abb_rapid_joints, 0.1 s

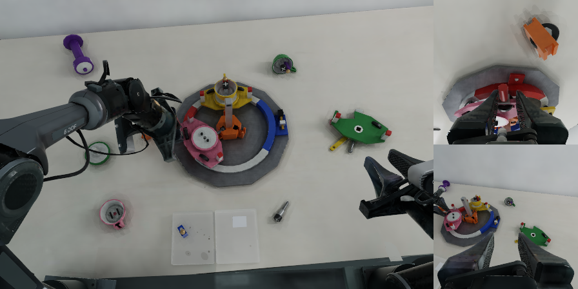R joints 12 17 -17 3 31 -3, 183 -256 223, 87 24 -42, 26 -97 -2, 37. L joints -18 112 -64 -24 34 -106, 343 103 56, 16 -28 -95, 98 18 11, 28. Camera 2 0 695, 43 2 -90, -4 -100 -4
T_ROB_R: MoveAbsJ [12.4,17.4,-17.0,3.5,31.3,-3.4], vmax, fine, tool0;
T_ROB_R: g_MoveTo 37.0;
T_ROB_L: MoveAbsJ [-17.9,112.3,-64.1,-23.8,34.4,-105.6], vmax, fine, tool0;
T_ROB_L: g_MoveTo 28.0;

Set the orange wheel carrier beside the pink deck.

T_ROB_R: g_MoveTo 36.2;
T_ROB_L: MoveAbsJ [-16.7,110.4,-63.9,-22.2,36.9,-106.1], vmax, fine, tool0;
T_ROB_L: g_MoveTo 28.6;
